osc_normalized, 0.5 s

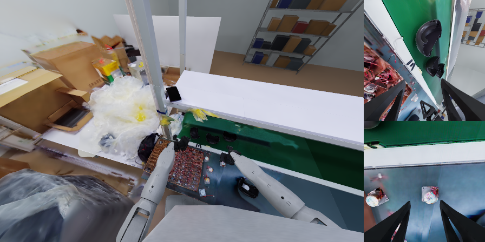R 413 -294 73, 17 -4 -99, -36 -93 -2, 53. L 550 6 141, 51 -59 -63, 50 -39 77, 63. Base. Camera 161 60 959, 60 0 -80, 0 -100 0

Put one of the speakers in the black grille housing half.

[-0.073, -0.013, -0.024, -0.009, 0.060, 0.001, -0.17, 0.000, 0.000, 0.000, 0.000, 0.000, 0.000, -0.43, 0.000, 0.000, 0.000]
